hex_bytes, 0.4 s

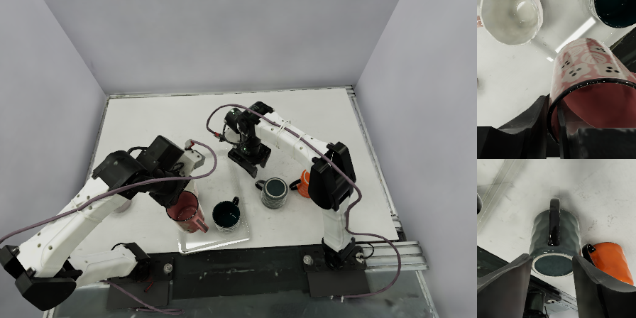R 50 783 420, -5 100 1, 60 2 80, 40. L -188 691 278, 21 94 28, 78 1 -63, 8. Camera 919, -1 86 51, 100 1 0

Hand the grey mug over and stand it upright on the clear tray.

7F5803A157DD7BA7E186971780EA70843793788FFA
